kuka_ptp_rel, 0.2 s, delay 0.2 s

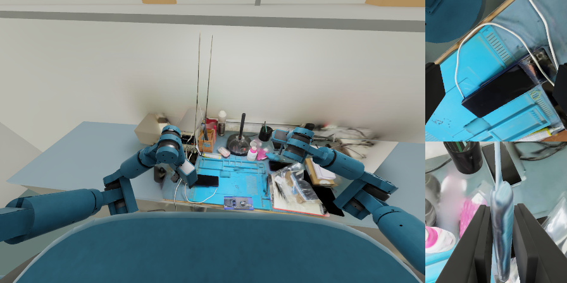R joints 146 -72 24 103 19 -107 -99, 569 -353 229, 59 -25 -77, -36 -93 2, 12. L joints -123 -97 156 -111 -34 126 138, 371 136 176, 0 0 -100, 68 73 0, 72. Torso joints 296. Base. Head 0 48. Camera 57 2 782, 67 2 -74, 2 -100 -1

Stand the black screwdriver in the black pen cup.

R: PTP_REL {A1 -0.01, A2 0.25, A3 -0.32, A4 0.15, A5 -0.80, A6 0.15, A7 0.21}
R: GRIP(5.1)
